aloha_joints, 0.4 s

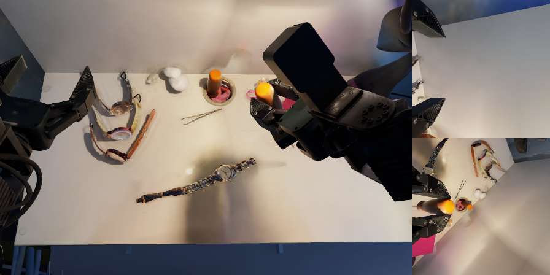R joints -143 -62 119 -140 -131 43 -41, 402 -113 228, 60 27 -75, 65 -71 27, 31. L joints 2 10 11 -157 22 75 -1, 484 218 195, 95 -17 -27, -18 -98 -1, 103. Camera 152 -1 703, 36 -4 -93, -1 -100 4
[0.027, 0.178, 0.199, -2.748, 0.378, 1.309, -0.019, 1.00, -2.491, -1.084, 2.081, -2.444, -2.280, 0.752, -0.707, 0.30]

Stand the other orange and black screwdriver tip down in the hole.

[0.027, 0.178, 0.199, -2.748, 0.378, 1.309, -0.019, 1.00, -2.353, -1.128, 2.105, -2.467, -2.160, 0.417, -0.800, 0.00]
